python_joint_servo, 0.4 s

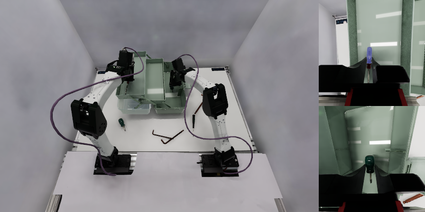R joints 24 135 115 -34 2 26, 522 -57 79, 56 22 -80, 3 -97 -24, 28. L joints -16 102 92 -36 -17 -4, 464 229 221, 72 12 -68, 1 -99 -17, 16. Camera -119 23 854, 51 2 -86, 0 -100 -2
right.servo_j([0.421, 2.361, 2.009, -0.585, 0.027, 0.455])
right.gripper.move(0.028)
left.servo_j([-0.276, 1.776, 1.606, -0.621, -0.305, -0.076])
left.gripper.move(0.016)

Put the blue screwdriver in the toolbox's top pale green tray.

right.servo_j([0.447, 2.434, 2.043, -0.510, 0.182, 0.576])
right.gripper.move(0.018)
left.servo_j([-0.261, 1.765, 1.565, -0.565, -0.262, -0.049])
left.gripper.move(0.001)
